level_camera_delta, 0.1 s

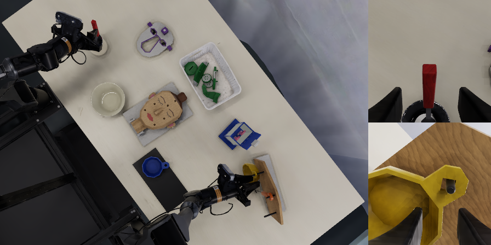R 245 1069 -157, 93 26 25, 36 -79 -50, 28. L -317 998 355, 26 71 65, 93 1 -38, 44. Camera 1175, 0 100 4, 100 0 0

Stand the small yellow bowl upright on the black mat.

R500500500500500500497 L500500500500500500501
